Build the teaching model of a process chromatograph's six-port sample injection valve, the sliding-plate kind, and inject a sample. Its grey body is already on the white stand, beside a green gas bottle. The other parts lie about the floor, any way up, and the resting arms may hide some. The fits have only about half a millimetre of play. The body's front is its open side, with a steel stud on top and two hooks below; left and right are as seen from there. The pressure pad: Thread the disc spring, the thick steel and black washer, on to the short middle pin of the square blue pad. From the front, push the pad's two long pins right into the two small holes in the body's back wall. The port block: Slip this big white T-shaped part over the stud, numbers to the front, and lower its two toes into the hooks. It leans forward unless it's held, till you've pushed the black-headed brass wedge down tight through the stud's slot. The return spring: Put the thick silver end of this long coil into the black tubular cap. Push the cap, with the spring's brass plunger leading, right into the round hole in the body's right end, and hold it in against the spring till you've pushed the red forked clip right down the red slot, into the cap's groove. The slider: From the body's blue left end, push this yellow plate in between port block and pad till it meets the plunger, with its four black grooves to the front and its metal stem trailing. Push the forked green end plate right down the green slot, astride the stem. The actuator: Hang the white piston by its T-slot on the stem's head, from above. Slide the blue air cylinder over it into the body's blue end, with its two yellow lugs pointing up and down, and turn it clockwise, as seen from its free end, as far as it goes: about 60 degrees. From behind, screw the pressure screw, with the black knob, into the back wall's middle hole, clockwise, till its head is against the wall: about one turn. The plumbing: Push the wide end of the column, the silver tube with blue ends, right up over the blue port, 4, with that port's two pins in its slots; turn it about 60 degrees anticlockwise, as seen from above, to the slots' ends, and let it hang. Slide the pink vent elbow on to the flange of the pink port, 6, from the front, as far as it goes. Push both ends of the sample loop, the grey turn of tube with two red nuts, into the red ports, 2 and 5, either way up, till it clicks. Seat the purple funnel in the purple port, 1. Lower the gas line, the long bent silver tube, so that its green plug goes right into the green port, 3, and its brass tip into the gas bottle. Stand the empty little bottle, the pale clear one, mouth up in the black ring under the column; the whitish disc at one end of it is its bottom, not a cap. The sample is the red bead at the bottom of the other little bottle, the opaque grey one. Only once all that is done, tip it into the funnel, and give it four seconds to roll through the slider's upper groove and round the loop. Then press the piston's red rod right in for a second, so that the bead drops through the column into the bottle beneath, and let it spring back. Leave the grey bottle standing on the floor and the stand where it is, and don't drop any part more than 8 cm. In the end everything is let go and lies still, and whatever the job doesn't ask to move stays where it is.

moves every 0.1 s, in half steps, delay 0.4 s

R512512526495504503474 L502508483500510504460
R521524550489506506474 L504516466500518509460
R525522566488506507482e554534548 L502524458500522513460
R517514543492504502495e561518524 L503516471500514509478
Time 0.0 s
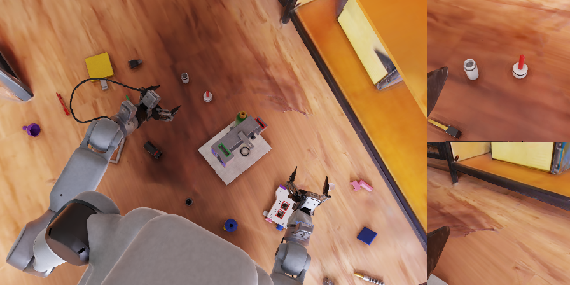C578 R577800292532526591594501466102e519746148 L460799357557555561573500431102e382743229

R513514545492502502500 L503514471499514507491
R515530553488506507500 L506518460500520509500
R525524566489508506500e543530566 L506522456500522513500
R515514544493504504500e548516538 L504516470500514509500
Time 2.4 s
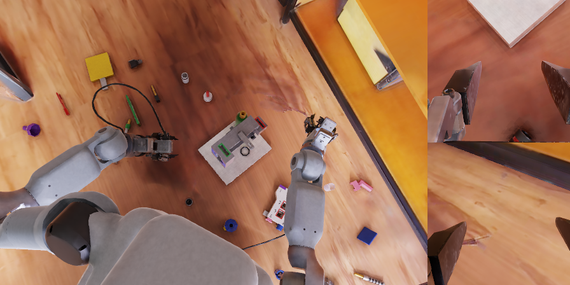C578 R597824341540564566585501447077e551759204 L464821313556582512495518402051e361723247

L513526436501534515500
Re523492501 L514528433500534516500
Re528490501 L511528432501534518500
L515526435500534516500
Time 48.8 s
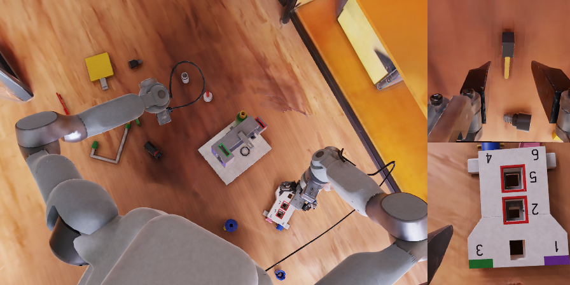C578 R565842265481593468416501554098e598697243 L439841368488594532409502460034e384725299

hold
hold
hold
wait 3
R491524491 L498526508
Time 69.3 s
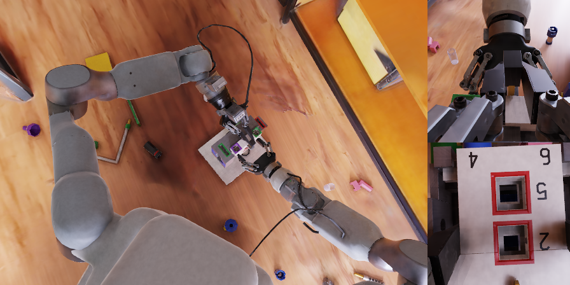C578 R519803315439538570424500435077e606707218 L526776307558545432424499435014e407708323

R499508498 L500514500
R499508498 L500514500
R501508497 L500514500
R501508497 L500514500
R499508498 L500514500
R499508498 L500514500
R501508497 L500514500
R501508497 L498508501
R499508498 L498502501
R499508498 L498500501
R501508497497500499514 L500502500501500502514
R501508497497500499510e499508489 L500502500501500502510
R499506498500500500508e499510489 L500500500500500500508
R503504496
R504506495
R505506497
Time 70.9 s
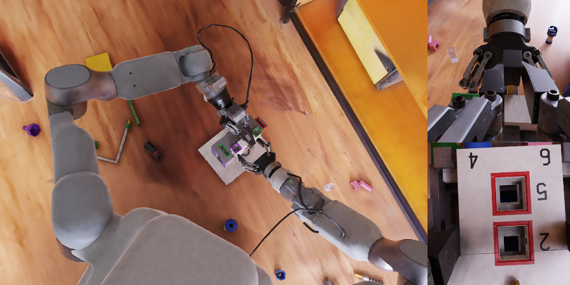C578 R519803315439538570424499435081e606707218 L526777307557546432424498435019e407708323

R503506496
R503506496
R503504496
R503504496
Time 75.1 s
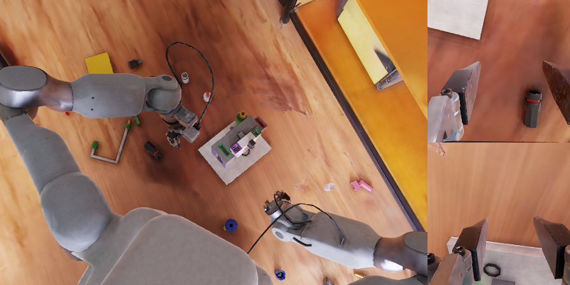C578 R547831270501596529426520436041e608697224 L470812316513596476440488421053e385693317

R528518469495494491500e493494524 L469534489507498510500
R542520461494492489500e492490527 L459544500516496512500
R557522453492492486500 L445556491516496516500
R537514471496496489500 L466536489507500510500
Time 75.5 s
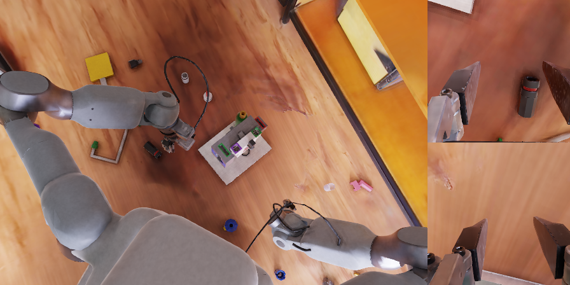C578 R555836262509596527430526433041e607697228 L462821315505599487444492417053e384697315

R536510474495496491500 L466530496507502510500
R547512461493492490500e496486518 L448536510515502515500
R560512451492492489500e495484521 L436544508517502518500
R539506472493496492500 L456526511515502515500
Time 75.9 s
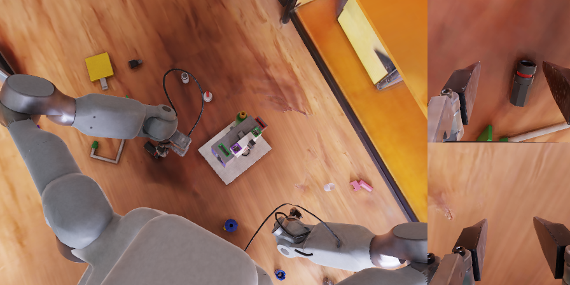C578 R563840255516596524436528429041e606696231 L455830315497600496447495415053e385699316

R539504472494496494500 L431520533519510519500e614438563
R547502465493494492500 L414524535518512520500
R560504451490494490500e497484515 L421530518515512519500
R541502471492496493500e494488522 L452520512509508513500e567496518
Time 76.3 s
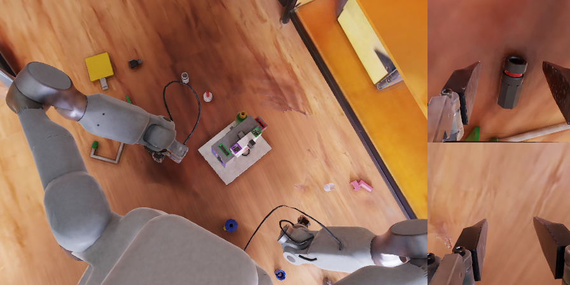C578 R572842247521596520440529425041e605694232 L449837313492600501448497415053e395695322

R540500474492494493500 L480506509503504505500
R549500464489494492500 L496500509
R561500453488494491500 L498498505e534488509
R540498474494496494500 L497500504e546484509
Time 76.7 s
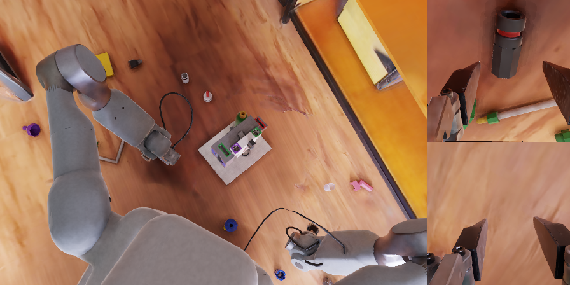C578 R581843240525595516445528422041e605692233 L436842317481597513442499418053e413689331

R542498468492496493500e492490523 L498498508
R549498460486496492500e487490530 L493498504
R559498454484494491500 L497500504e537490505
R539498472490496494500 Le549488507
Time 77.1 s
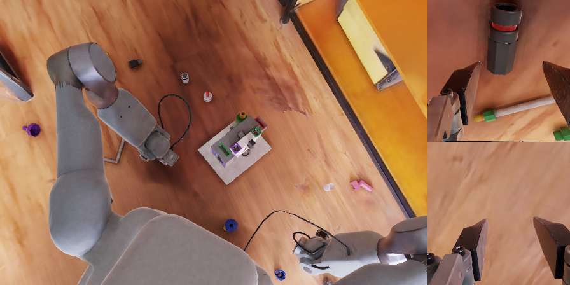C578 R590843233529595512449526418041e605690235 L435843318480597513442499418053e420687332

R541498471492496493500 L498498508
R548498463486494492500 L494498506
R560498451483492489500e488502520 Le539492501
R538498474489494492500 Le551488502
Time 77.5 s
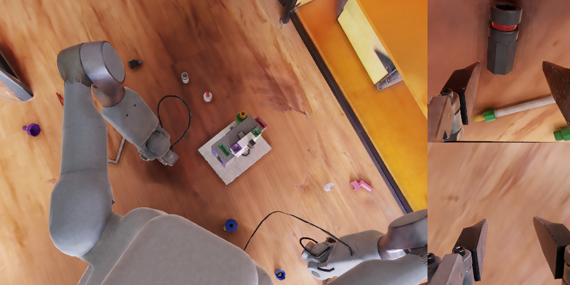C578 R599843225534594504453521414041e604688238 L434843318480597513442499418053e426686333

R536500469487496493500 L499498507
R545500457484494491500 L496498505
R554498452483494489500 Le536494499
R535500467487496493500 Le545492498
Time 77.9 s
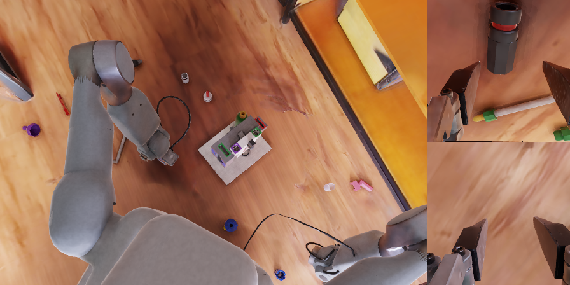C578 R608842217539592498458516411041e603689240 L434843318480597513442499418053e432684334

R528500476490496494500 L497498506
R528500476490494494500 L495498503
R528498476490496494500 Le530496497
R522498481491496496500 Le539496497
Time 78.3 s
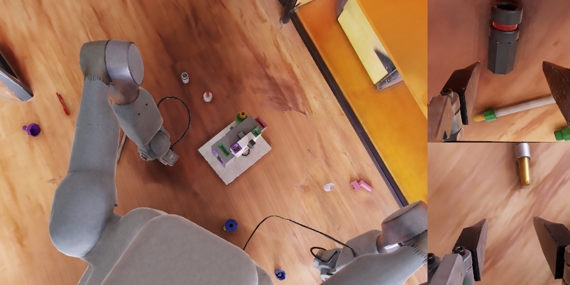C578 R616842209544589490461509408041e601690242 L435843318480597513442499418053e438683334

R517500486494498497500 L498498505
R514500488494498497500 L495498503
R512500489495498496500
R511500492496498497500 Le523498497
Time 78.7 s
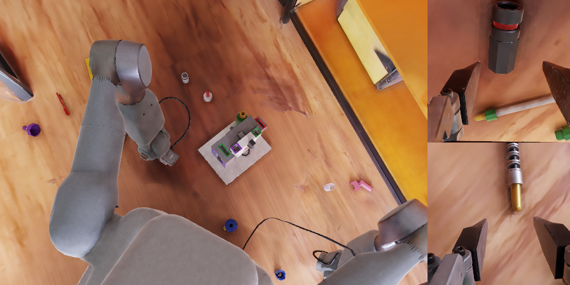C578 R622842204548586485464504407041e600692243 L434843318480597514442500418053e443682334

R513500491496498497500 Le526498497
R513500491495498498500 L497498504
R506500494 L496500502
Re505500493
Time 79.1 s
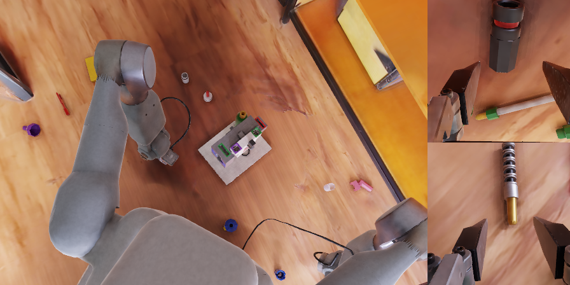C578 R624842202550585483465501406041e599693244 L434842318480597514442499419053e445682333

Re505500493
hold
hold
hold
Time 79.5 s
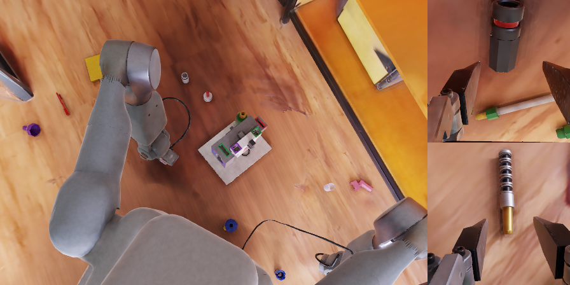C578 R626842200551584481467499406041e599694244 L434842318480597514442499419053e448682333

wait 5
R515524494499500498500 L495522507500508500500
R527542490 L492540514500512500500
R526544488499502498500 L488544516500512500500
R519532494 L492532511500508500500
R514528497 L492526507
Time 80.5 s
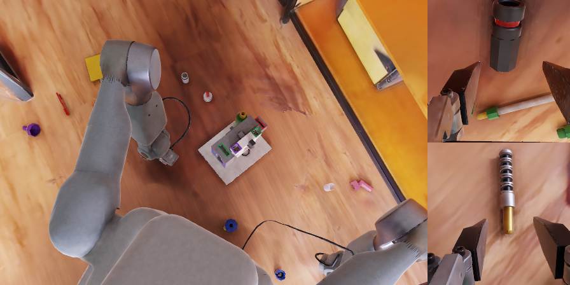C578 R627843200551584481466499406041e600695243 L434843319480597514441500419053e448683333

R511526496 L496524505e486522499
R510522497e504516482 L495522503e484520500
R508518498e506512481 L496518502
R508514493 L496514502
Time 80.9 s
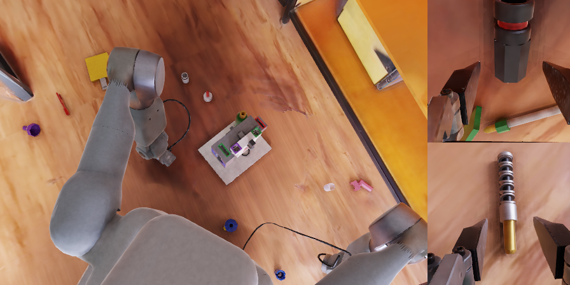C578 R632850198552583480465499406041e599701241 L433850321481597516436500423053e450689332

R504512495 L499510503
R504512495 L499512503
R504514495 L498514501
R504512495 L499512498
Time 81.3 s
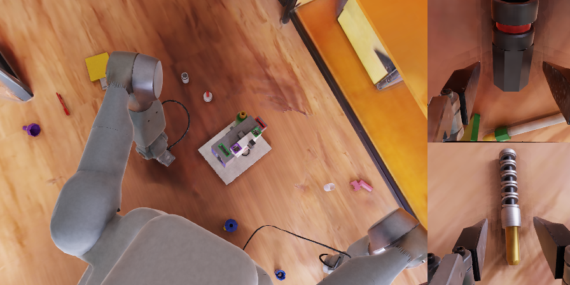C578 R634854198552583480465499406041e599705238 L432854322481597516435500424053e448693332

R501508497501500502460e505504488 L502506499498502501460
R500504500501500502460e506500490 L502502499498502501460
R501500497500500500472 L503500501500502500460e491500500
R499500498500500500483 L500500500500500500470e489500501
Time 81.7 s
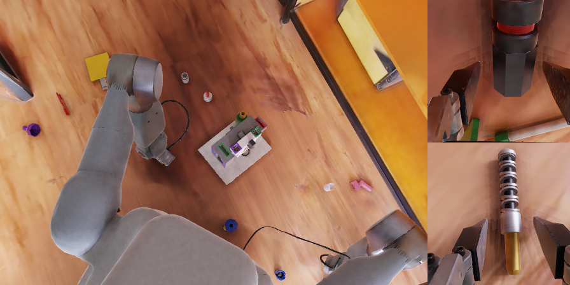C578 R635856197552583480465499406041e599707238 L431856323481597516435500424053e448694331

R499500498500500500483 L499500498500498500470
R499500498500500500483 L499502498500500500470
hold
hold
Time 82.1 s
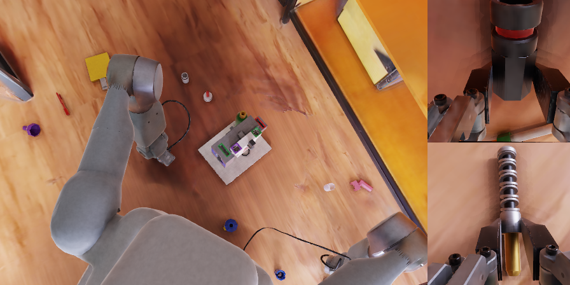C578 R635856197552583480465499406018e599707236 L431857323481597516434500424031e448695331

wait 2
R499488498 L499488498
R499478498 L499476498
R495442507501496502490 L509438500500502496490
R485410515501494502490 L519406501500504491490
R460410531501488506490 L546398500498508480490
R435426547502480512490 L569406497497514470490
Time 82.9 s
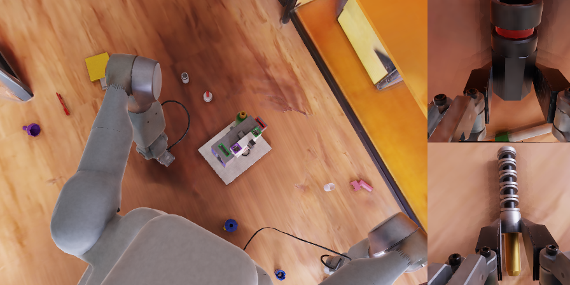C578 R635855197552583480465499406018e600704237 L431856322481597516435499424031e447693332

R425430555502478512490 L572408497497514465490e431406503
R428428555504478511490 L567408498497514465490e417412498
R426430556504476511490 L569408497497512465490
R428430553502476512490 L573408497497512465490
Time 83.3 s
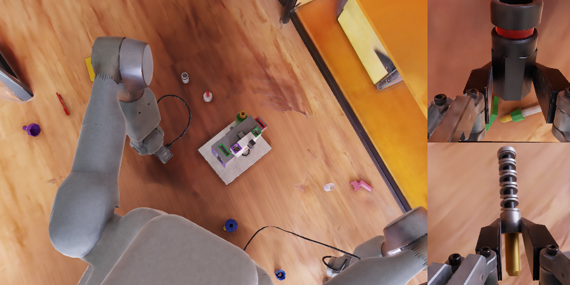C578 R630840202550585485472500404018e602690240 L439839323493598516431507428031e443677334

R427430554502478512490 L572408497497512465490e424430478
R428428553502478512490 L570410498497514465490e410438474
R428430555502476512490e455424543 L573412497497512465490
R429430554504478511490e452422537 L576412497498514467490
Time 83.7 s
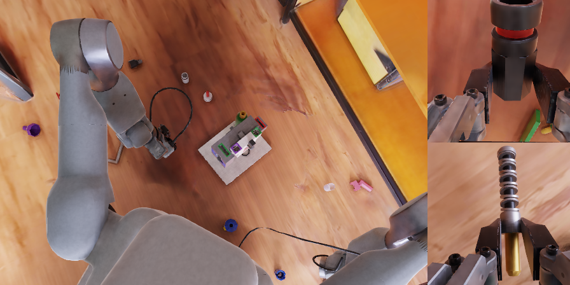C578 R615826213545589495489500401018e599676247 L454821323520597513427524436031e430660333

R429428554504478511490 L579416495497514465490e430472472
R430428552502478512490 L580418497497514465490e420488471
R430428552503476510490 L587420496499514464490
R431428553503476510490e465408485 L590420499500514463490
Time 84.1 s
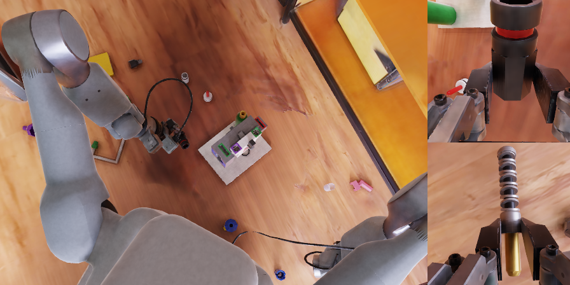C578 R600812225537593504505502400018e592660254 L470803322545589507429541442031e416648328

R427430554502478512490e469402469 L588424495499512464490e457516487
R430430559505480513490 L590426494499512464490e459526492
R430430559504476511490 L594428492499512464490
R431428558505476509490e455406451 L594434490499512464490
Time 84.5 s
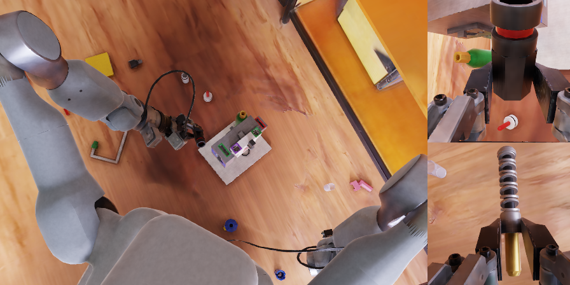C578 R586798236528595512522506403018e581643258 L487787319567575499436557449031e404645324

R441438550505480509490e479422436 L582448487497510470490
R449448544505486509490 L569462485497510474490e509540516
R456454540504486507490 L565466485497508477490e510542515
R472470524502488504490e503470455 L540478494497504486490
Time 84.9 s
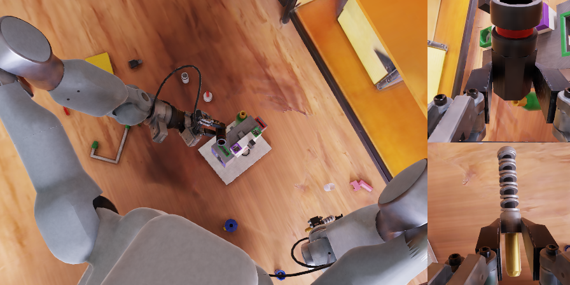C578 R571784247517597517536510407018e572624252 L506771318583555492448572453031e400650323

R472470524502490504490e512472448 L543482490499506485490
R460460531502488508490 L559476486498508480490
R454452541504484507490 L567474482497510479490
R476470527504490503490 L542484489500508487490
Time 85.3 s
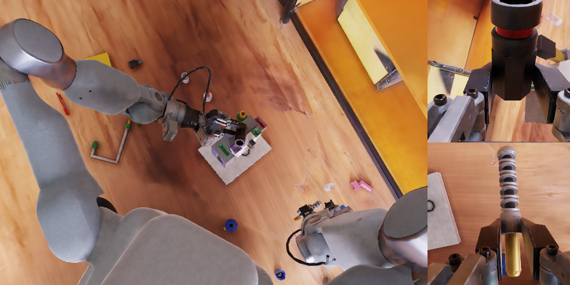C578 R561775255509597521546514412018e567611242 L519763315591539486459579454031e402657327

R473470526502490504490e500482463 L542486489500508487490e519534510
R461462528501486506490e501478452 L556480486497510481490e530546513
R453452544505484509490 L567476482497512477490
R474470528503490505490 L543486490499506485490
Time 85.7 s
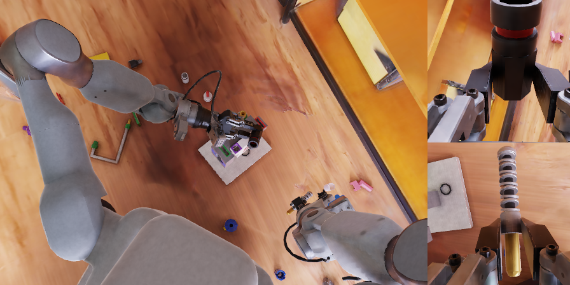C578 R554767261503597523552518417018e566605233 L530759312594527480467583455031e409663330

R475470530504492503490 L515498499
R463462532503488505490
R455454543504484507490e503488460
R477470529502490504490e514498472
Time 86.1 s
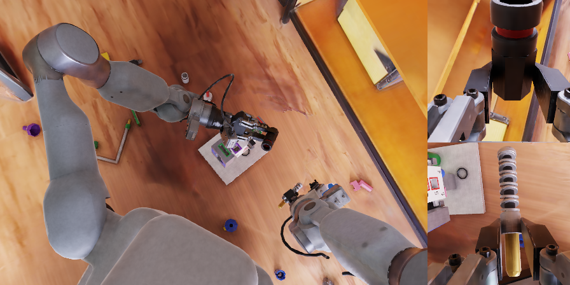C578 R546760266496597523558521422018e565601225 L540755309595514473475586456031e415670332

R473468530505490504490
R461462533503488505490
R458456539503486505490
R474470528502490504490e509500484
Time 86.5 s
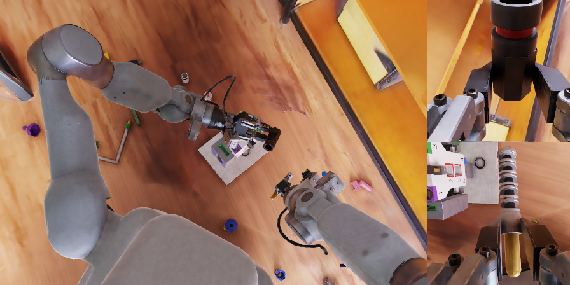C578 R539754272491597524564524427018e564599219 L541755309595513473476586455031e416671333

R480476522502492504490e513504486
R477476520502492504490
R479478520502492504490
R484482516501494502490
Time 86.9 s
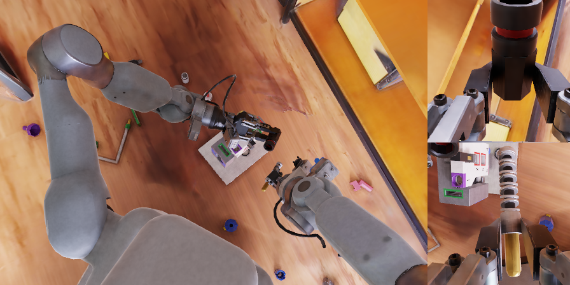C578 R532747278485596524568528432018e564598215 L541755309595513473476586455031e416671333

R489484513501496502490
R490486510e511504494
R491490509501496502490e513506495
R490490510
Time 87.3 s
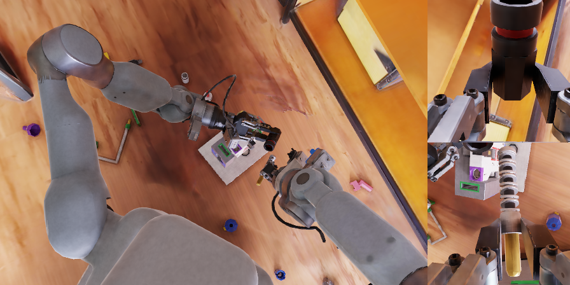C578 R528742281481595525571530436018e565598214 L541755309595513473476586455031e416671333

R490490507
R490490507500496500490
R496494505
hold
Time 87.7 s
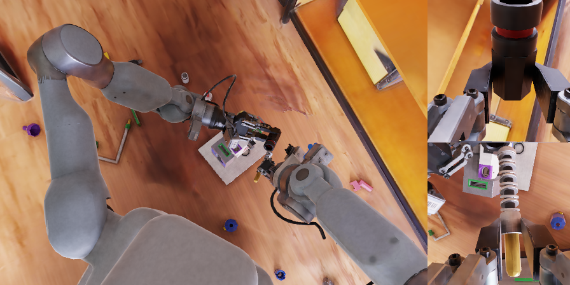C578 R525740283479595525572532438018e566598213 L541755309595513473476586455031e416671333

Re506504499
Re506504499
hold
hold
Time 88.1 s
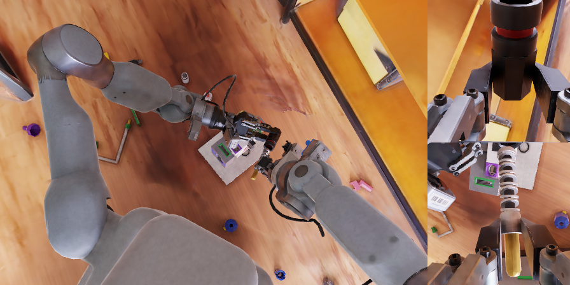C578 R524738284478594525573533439018e566598213 L541755309595513473476586455031e416671333

hold
hold
hold
R505506504
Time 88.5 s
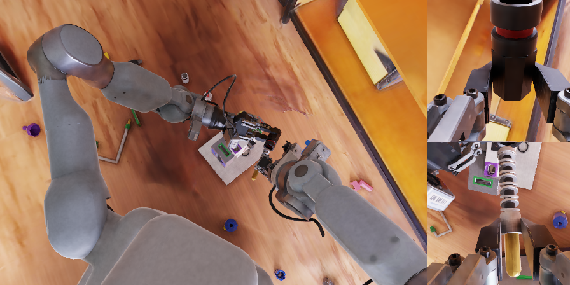C578 R524738284479595524573532440018e567599213 L541755309595513473476586455031e416671333

R507510510
R507508508
R506506506
R507508508500498500490
R506508506
R502506504
R501504502
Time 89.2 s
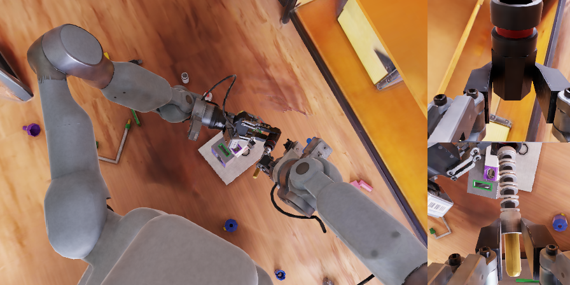C578 R525740285479595524573532440018e568599214 L541755309595513473476586455031e416671333

R502504504
R503504505
R503504505
R503504505
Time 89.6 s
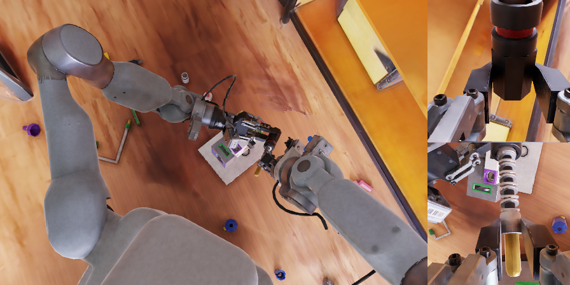C578 R526741287479595524574532440018e568600216 L541755309595513473476586455031e416671333

R505502504
R504502503
hold
hold
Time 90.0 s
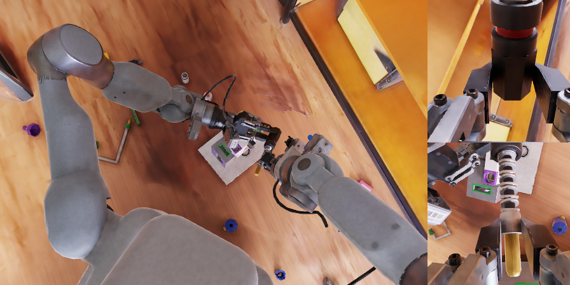C578 R526741287478595524574532440018e569600217 L541755309596513473476586455031e416671333

hold
R506508511
R511514521499500498490
R512518526
R511516524501498497490
R508510514
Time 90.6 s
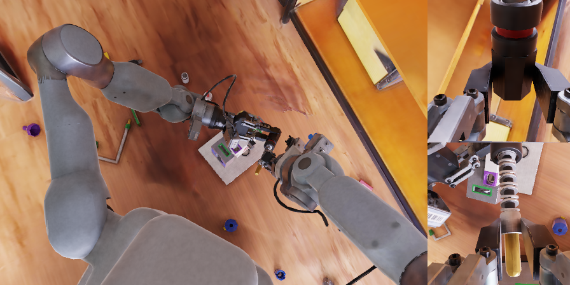C578 R527742288478595524574532441018e569601218 L541755309596513473476586455031e416671333

R504508511
R505508513
R505508513
R503506510
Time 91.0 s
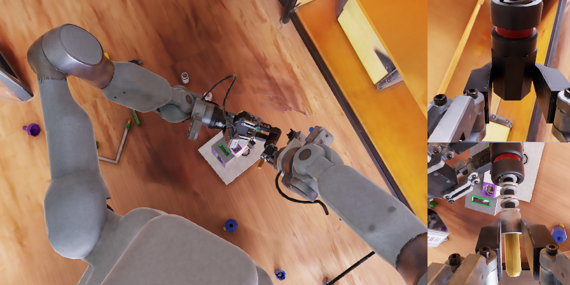C578 R529745292480595524575531441018e569603223 L541755309596513473476586455031e416671333

R502506508499500498490
R502506508
R502504508e510508506
R504504507e512510505
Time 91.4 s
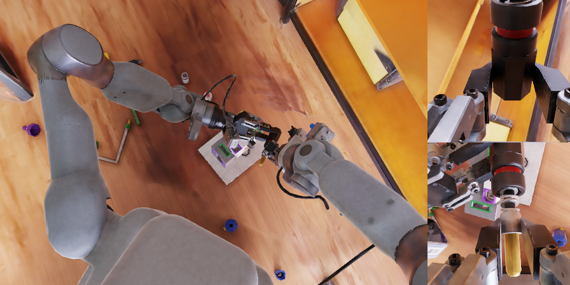C578 R530746295480595524575531441018e569604226 L541755309596513473476586455031e416671333

R500502504
hold
hold
hold
